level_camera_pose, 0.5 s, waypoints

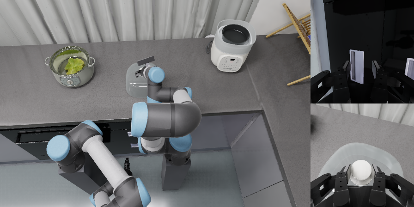R -72 1063 857, -28 70 66, 92 -1 40, 40. L -196 1604 461, -5 49 87, -4 -87 49, 42. Camera 1917, 0 86 51, 100 0 0
R482766464472570566592499540040 L451901365495549587496413549042

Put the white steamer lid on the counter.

R482763463472571565592499540067 L451901365494549587497413549042
